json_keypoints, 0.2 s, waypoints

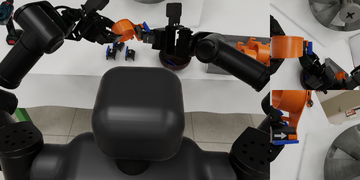R 609 -8 123, 70 66 -28, 60 -75 -27, 38. L 552 96 168, 61 -61 -50, -79 -49 -36, 47. Camera -216 -22 685, 68 5 -74, 5 -100 -2
{"right": {"points": [524.8, -86.6, 156.2, 591.6, 14.2, 131.0, 626.3, -29.6, 115.1]}, "left": {"points": [478.5, 169.3, 227.9, 525.4, 79.0, 156.0, 578.2, 112.0, 179.9]}}

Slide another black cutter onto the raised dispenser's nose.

{"right": {"points": [526.6, -85.3, 157.1, 605.0, 0.9, 126.8, 616.9, -14.2, 121.4]}, "left": {"points": [478.3, 168.7, 227.8, 542.7, 89.5, 163.9, 558.8, 99.4, 171.1]}}
